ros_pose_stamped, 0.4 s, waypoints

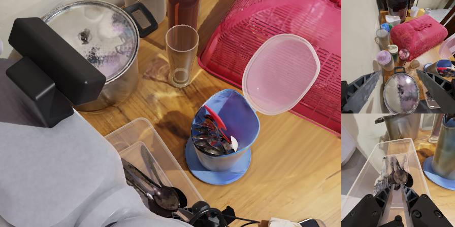R 144 -102 63, 6 76 -65, 96 -21 -16, 13. L 353 293 419, 54 -17 -82, -27 -96 2, 83. Camera -38 -258 971, 33 32 -89, 70 -72 0
right_pose: {position: {x: 0.1440, y: -0.1019, z: 0.0626}, orientation: {x: -0.728, y: -0.544, z: -0.274, w: 0.314}}
right_gripper: {position: 0.0130}
left_pose: {position: {x: 0.3529, y: 0.2929, z: 0.4193}, orientation: {x: 0.946, y: -0.130, z: 0.294, w: 0.050}}
left_gripper: {position: 0.0826}

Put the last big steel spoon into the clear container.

right_pose: {position: {x: 0.1945, y: -0.0940, z: 0.1675}, orientation: {x: -0.730, y: -0.646, z: -0.120, w: 0.188}}
